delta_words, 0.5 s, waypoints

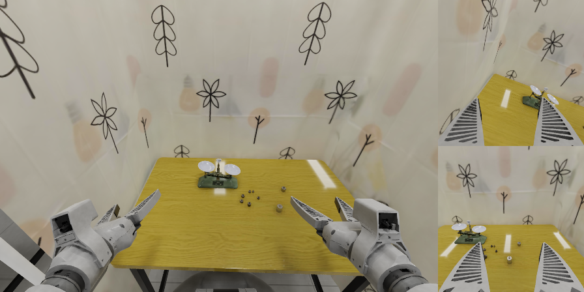R 274 405 339, -2 34 94, 100 3 1, 118. L -233 402 338, 0 34 94, 94 -33 12, 119. Base. Camera 643, 0 54 84, 100 0 0

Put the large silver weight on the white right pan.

R right 0 L right 0 B522513501
